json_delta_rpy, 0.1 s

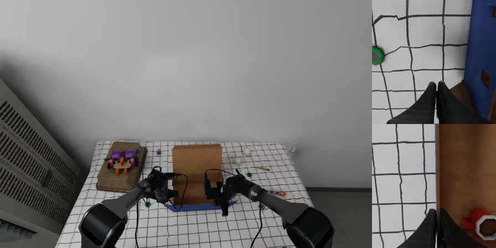R 224 -92 87, -1 22 -98, 100 7 0, 3. L 236 155 79, -2 -1 -100, 7 -100 1, 3. Camera -67 48 936, 69 1 -73, 1 -100 0

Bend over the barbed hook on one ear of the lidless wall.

{"right": {"grip": 0.00}, "left": {"position": {"x": 0.6, "y": -1.6, "z": 0.0}, "rotation": {"roll": -0.1, "pitch": 0.0, "yaw": -3.6}, "grip": 0.00}}
